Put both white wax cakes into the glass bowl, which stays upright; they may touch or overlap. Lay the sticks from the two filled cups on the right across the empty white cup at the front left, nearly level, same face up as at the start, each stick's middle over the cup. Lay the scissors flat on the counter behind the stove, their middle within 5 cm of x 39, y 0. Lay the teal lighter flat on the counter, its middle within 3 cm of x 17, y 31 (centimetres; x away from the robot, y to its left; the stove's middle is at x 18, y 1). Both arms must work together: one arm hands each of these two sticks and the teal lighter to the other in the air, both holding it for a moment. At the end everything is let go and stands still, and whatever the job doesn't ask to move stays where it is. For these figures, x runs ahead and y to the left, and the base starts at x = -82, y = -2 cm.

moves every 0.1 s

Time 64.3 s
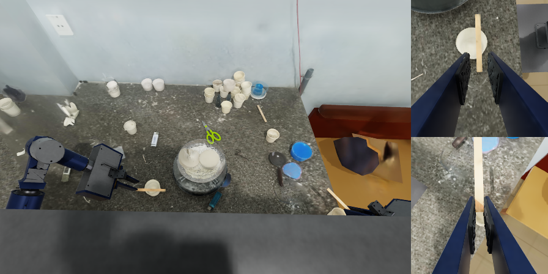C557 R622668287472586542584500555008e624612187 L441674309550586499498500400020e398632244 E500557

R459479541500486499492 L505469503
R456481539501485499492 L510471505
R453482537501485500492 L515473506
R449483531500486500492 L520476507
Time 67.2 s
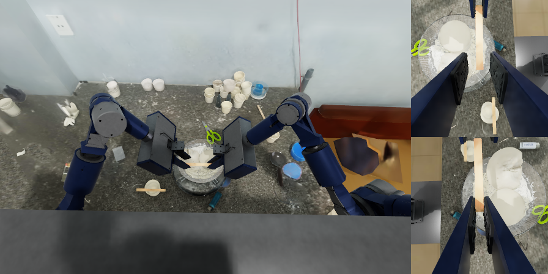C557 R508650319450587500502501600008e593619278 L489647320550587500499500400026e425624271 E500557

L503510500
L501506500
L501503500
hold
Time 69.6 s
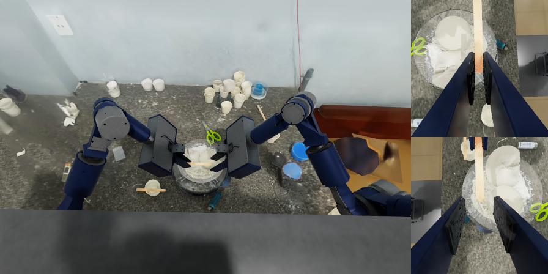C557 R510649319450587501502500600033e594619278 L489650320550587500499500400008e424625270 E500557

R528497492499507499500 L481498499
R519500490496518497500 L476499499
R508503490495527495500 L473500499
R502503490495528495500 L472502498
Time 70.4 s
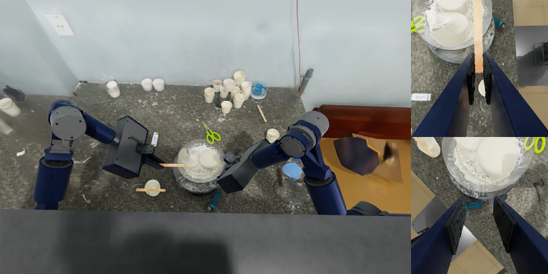C557 R519651310471594519572509569033e585625265 L465651319550586500499500400008e411628266 E500557

R498504490495529496500 L472505497
R498504490495528495500 L473507496
R498504490494529495500 L475510496
R498505490494529495500 L477514497
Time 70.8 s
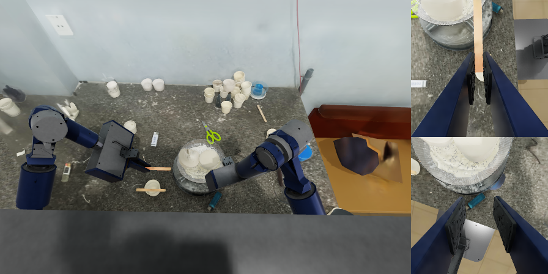C557 R518654306487597521596507528033e572625259 L454655317550587499499500400008e403629261 E500557

R498506490495529495500 L478517497
R498507491495529495500 L481521498e482501487
R498507492494529495500 L484523498e483501487
R493522488501528496500 L486524498
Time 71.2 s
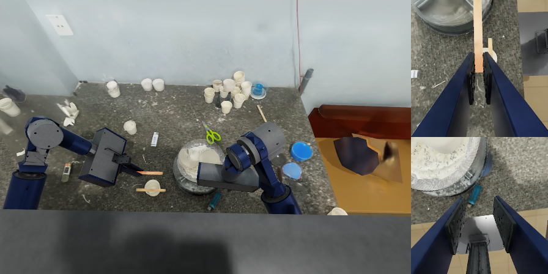C557 R517658302502599517598501482033e560622253 L446664317550587500499500400008e397630255 E500557

R488538485508527496500 L488525498
R489542488509523496500 L491523498
R489540494509520496500 L494521498
R493528497506513497500 L496514499
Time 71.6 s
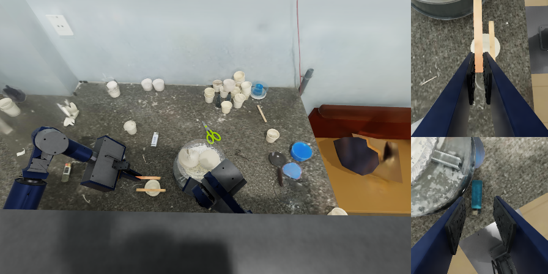C557 R513675298516595525587499450033e557623241 L443673316550586499499500400008e394631251 E500557

R496516497503507498500 L498508500
R498507499502504499500 L499504500
hold
hold
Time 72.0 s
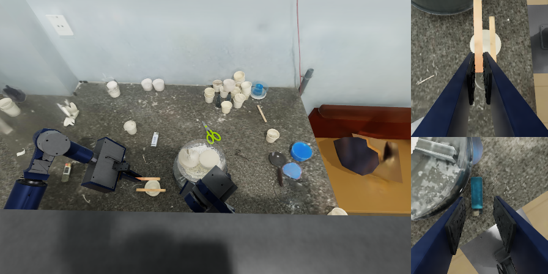C557 R512678298518595527584499446033e556622240 L442674316550586499499500400008e394631250 E500557

hold
R500504500 L500503500
R499509501 L500506500
R499515501 L500511500499500500493
R498519501 L500514500
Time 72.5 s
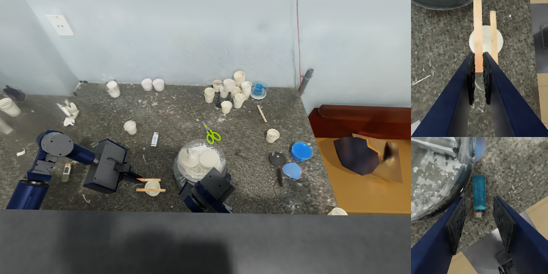C557 R511681298518594528584500446033e556622240 L442677316550586499499499400008e394631250 E500557

R499521501 L500515500
R499521501 L500515500
R500518500 L500513500
R500516500 L500512500
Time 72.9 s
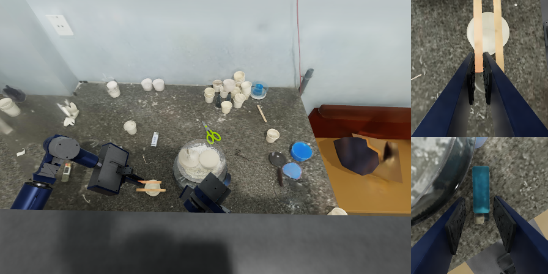C557 R511691299518594528584500446033e557623240 L442684316550587499499499400008e394631248 E500557

R500511500 L500508500
R501506500 L500504500
R500503500
hold
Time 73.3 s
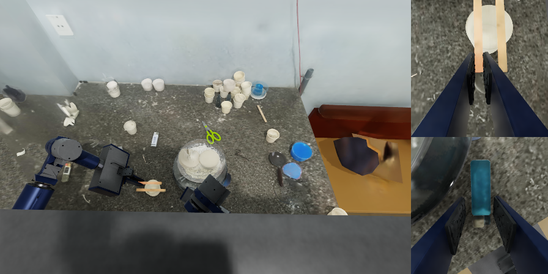C557 R511694299518594527584500446033e557623240 L442686316550587499499499400008e394631248 E500557

hold
hold
hold
R500500500500500501467 L500500500500500501514
R500500500500500500467 L500500500500500501510
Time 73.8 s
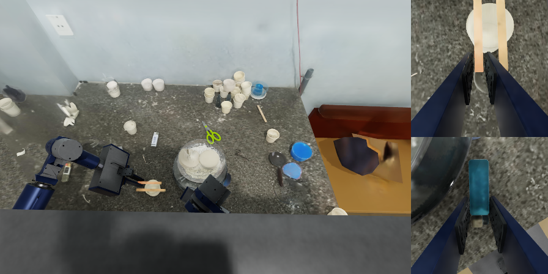C557 R511694299518595528584500446022e558623240 L441686316549587499499499400016e394631248 E500557

R501500500500500500478
R500499500500500500478
R500500500500500500478
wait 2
R501493499499500500490 L499496500
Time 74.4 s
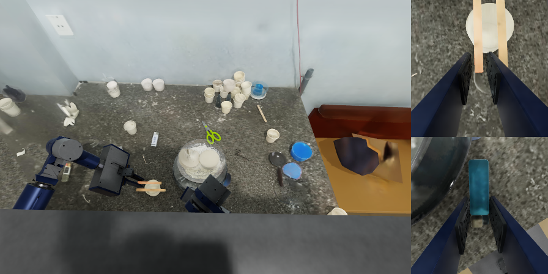C557 R511694299518594528584500446022e558623240 L441687316549587499499499400018e394631248 E500557

R503487498498500501490 L499493500
R506473498497500502490 L498485500
R509460497496500503490 L497478500
R512451499494493504490 L497472500
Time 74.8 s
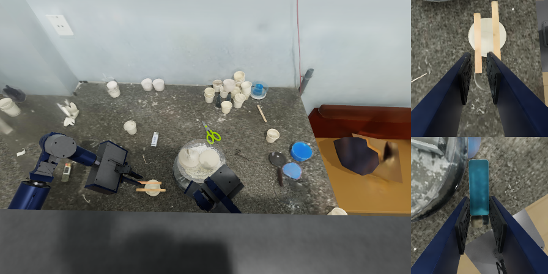C557 R514680297513597522586500448022e559624241 L441679316550587499499499400018e394631249 E500557

R513444501493486504490 L498469500
R511443506493483503490 L503469501
R509444510493481503490 L507469502
R502462512497477503490 L514471502500500498500
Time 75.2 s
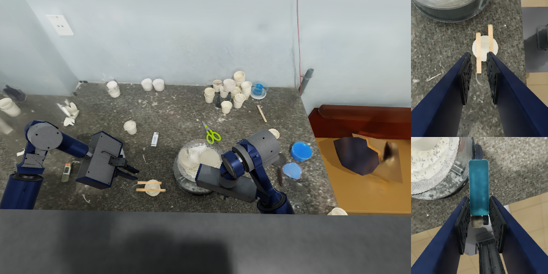C557 R518657300503599515597500475022e559622251 L443666317550587499499499400018e395630255 E500557

R495480513501473503490 L519473503500500497500
R494490512502471502490 L522477503500500497500
R493493512503471502490e510500513 L525480503500500497500
R492495511503471502490e510500512 L527481503500500497500
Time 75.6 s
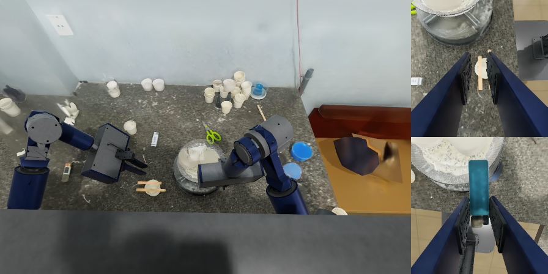C557 R516652304494598516599503514022e563622258 L451657317553585499499499400018e400629259 E500557

R491497511503471502490 L527482503501500497500e510498511
R491498511503471502490 L527482503501500497500e510497511
R491498511503471502490 L527482503500501497500
R491498511503471502490 L528482502500501497500
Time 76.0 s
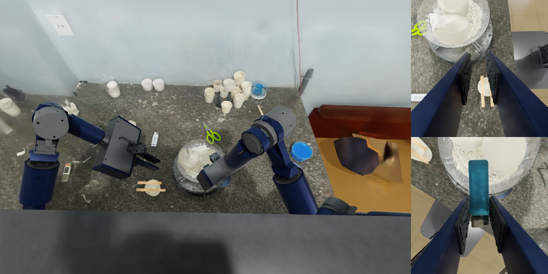C557 R511651310482597515579505561022e569621266 L465648318558582499498500400018e406628265 E500557

R492499511503471502490 L527482503501500497500
R492498512503471502490 L528484503500500497500
R491498511502471502490 L529485503500500497500
R491498511502471503490 L530487502500500497500
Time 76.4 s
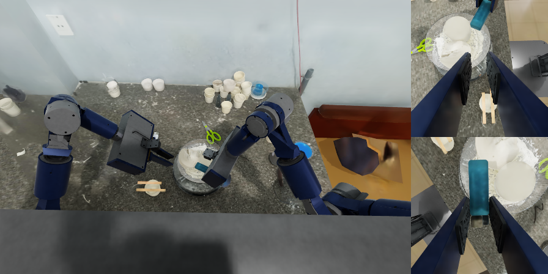C557 R507651314473596509543504590022e575618275 L477642319561579498498499400018e414627269 E500557

R491498511503471503490 L530489501500500497500
R493498510503474502490 L528493501501500497500
R493498509502477501490 L525496501500500497500
R495499506501485501490 L517498500
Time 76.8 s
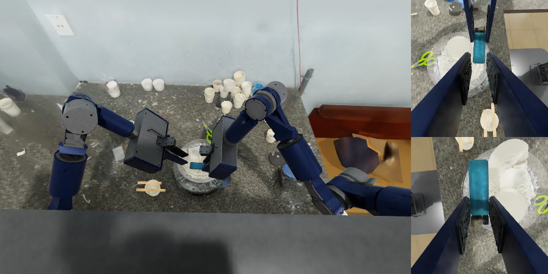C557 R504650318468595501507501600022e577614282 L488639319564577499498500400018e420626270 E500557

R497499504501492501490 L510499500
R499499502501496500490 L504500500
hold
hold
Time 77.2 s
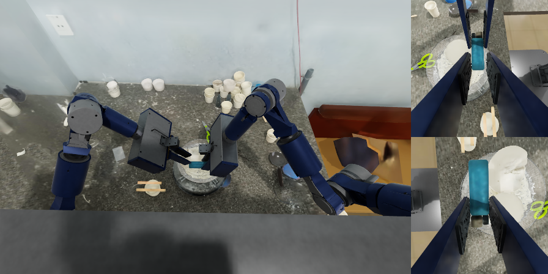C557 R503650319468595500501500600022e578613283 L490639319564577498498500400018e421626270 E500557

hold
L502504501500500499520
L504508501501500499520
L506513500501499500505
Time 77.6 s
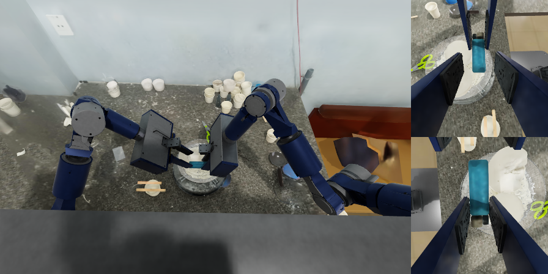C557 R503650319468595501501500600022e578613283 L492642319565576499499500400037e421626268 E500557

L507517500
L506517500
L505515500
L503510500
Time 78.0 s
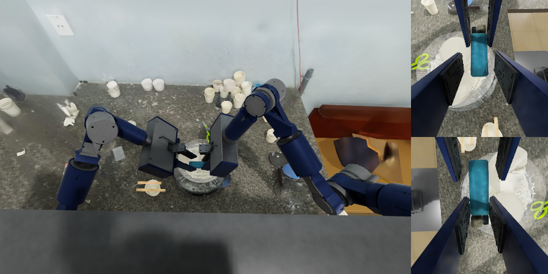C557 R503650319468595501501500600022e578613283 L494648320565576500500500400037e421628265 E500557

L501506500
L500502500
hold
hold
hold
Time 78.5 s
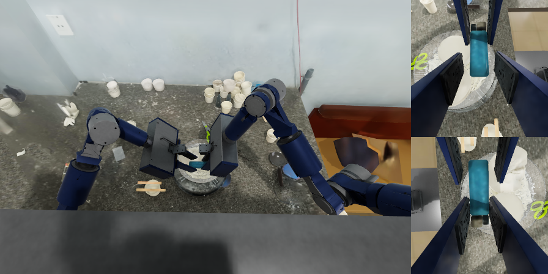C557 R503650319468595501501500600022e578613283 L494649319565576500500500400037e421628264 E500557

L500500500500500500462
L500500500500500500462
L500500500500500500478
L500500500500500500479
L500500500500500500479
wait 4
R500500500500500500516
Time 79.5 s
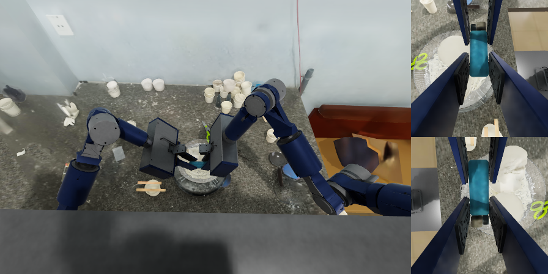C557 R503650319468595501501500600022e578613283 L494649319565576500499500400022e421628264 E500557

R500500500500500500516
R500500500500500500511
hold
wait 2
R503499500 L493499500
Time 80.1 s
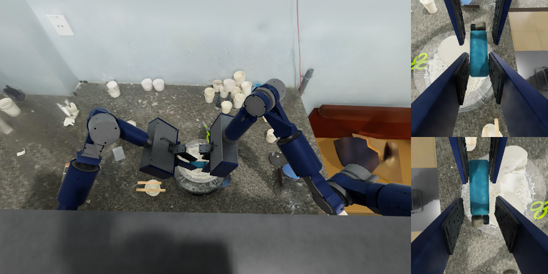C557 R504650319468595501501500600037e578613283 L494649320565576500500500400022e420628264 E500557

R507498500 L487498500
R515496500 L471499502
R521495500 L457499503
R526496500 L447501506
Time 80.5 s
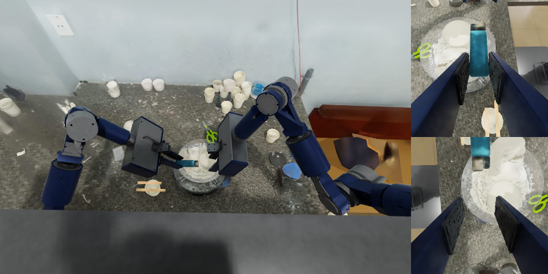C557 R511648319468595501501500600037e583614284 L480649321565576500500500400022e412629264 E500557

R530496501 L441503509
R532497502 L439504510
R532498502 L439503510
R531499502 L439503510e459490503
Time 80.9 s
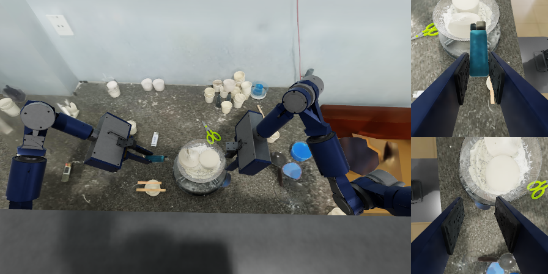C557 R524647320468595501501500600037e593615283 L453650325565576500499500400022e397627264 E500557

R531499502 L439503510e459488503
R532499502 L441512510500501500490
R532499502 L444521510
R532499502 L454535507
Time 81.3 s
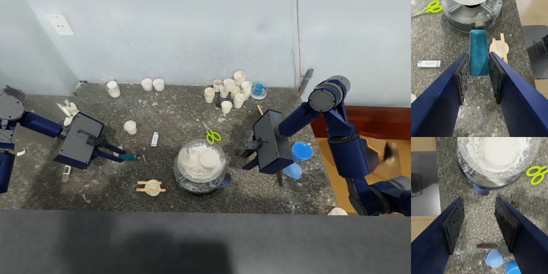C557 R538646321468595501501500600037e603616281 L429658330565576499498501400022e383623264 E500557

R532499502 L464547505
R528499502 L477548503
R524499502 L487545502
R517499502 L493531501
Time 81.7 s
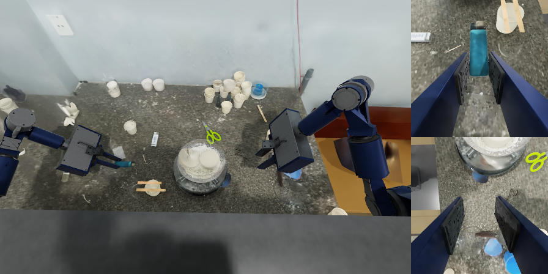C557 R549646321468595501501500600037e611616279 L419677331565576499499500400022e380623262 E500557

R510500501 L496518500
R505500500 L498508500
hold
hold
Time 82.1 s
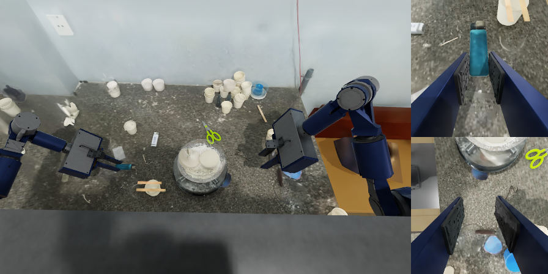C557 R551646321468595501501500600037e613616279 L419681331565576499499500400022e380623262 E500557

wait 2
L501504500
L501509500
L500515500
L500519500499500500490
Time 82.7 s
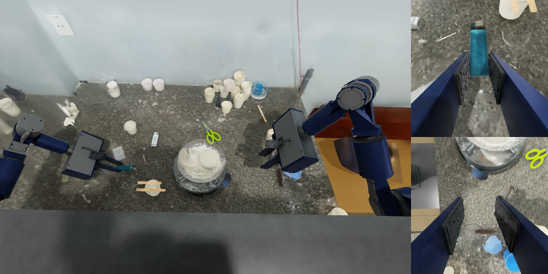C557 R551646321468595501501500600037e613616279 L418686331565576499499500400022e381623262 E500557

L500518499
L500516500
L500511500
L501506500
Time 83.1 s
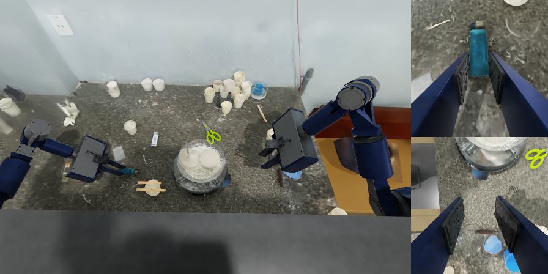C557 R551646321468595501501500600037e613616279 L418692331565576499499499400022e382623263 E500557

L501502500
L500500500
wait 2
L500500500500500500515
L500500500500500500515
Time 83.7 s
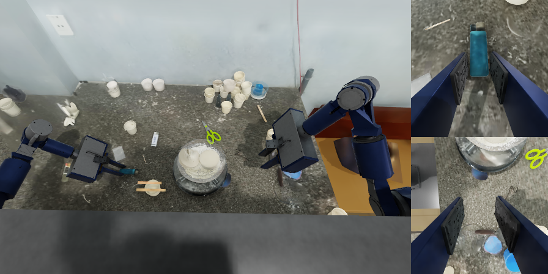C557 R551646321468595501501500600037e613616279 L419692331565576499499499400031e382623264 E500557

L500500500500500500509
hold
hold
hold
L499494500
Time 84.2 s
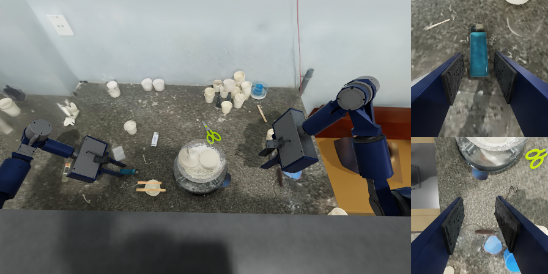C557 R551646321468595501501500600037e613616279 L419692331565576499499499400036e382623264 E500557

L499488500
L497474500
L496463500
L493455503
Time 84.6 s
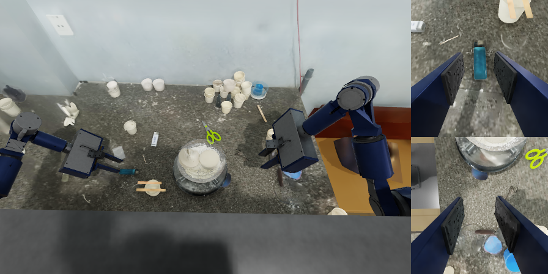C557 R551646321468595501501500600037e613616279 L418680332565576499498500400036e380622264 E500557

L491449506
L486452516
L482456524
L481463527
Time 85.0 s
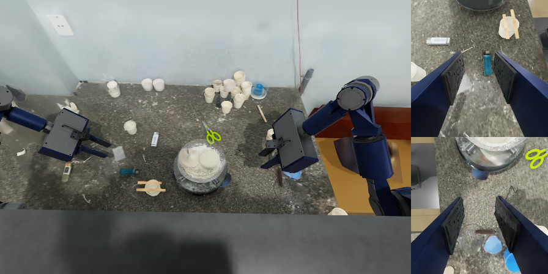C557 R551646321468595501501500600037e613616279 L412660340565576499498500400036e375615272 E500557

L482471528
L487481520
L492488512
L497495505
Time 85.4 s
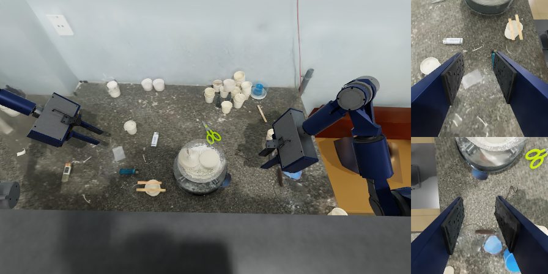C557 R551646321468595501501500600037e613616279 L407653347565576499499500400036e372608280 E500557

L500498501
hold
hold
hold
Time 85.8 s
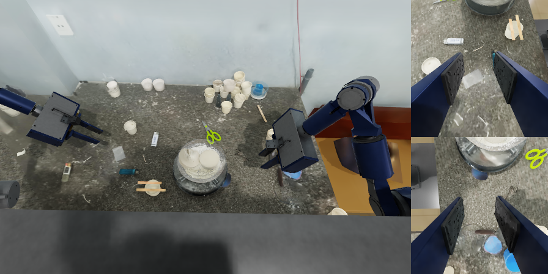C557 R551646321468595501501500600037e613616279 L407652347565576499499500400036e372608280 E500557

hold
hold
hold
hold
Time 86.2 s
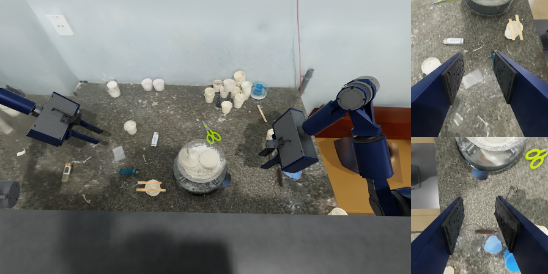C557 R551646321468595501501500600037e613616279 L407652347565576499499500400036e372608280 E500557

hold
hold
hold
hold
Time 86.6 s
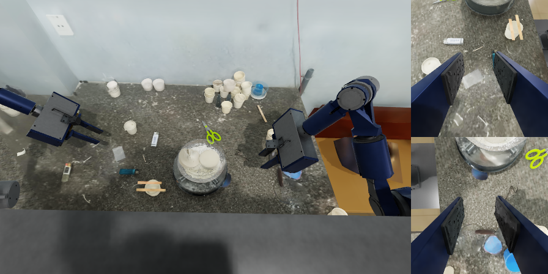C557 R551646321468595501501500600037e613616279 L407652347565576499499500400036e372608280 E500557

done
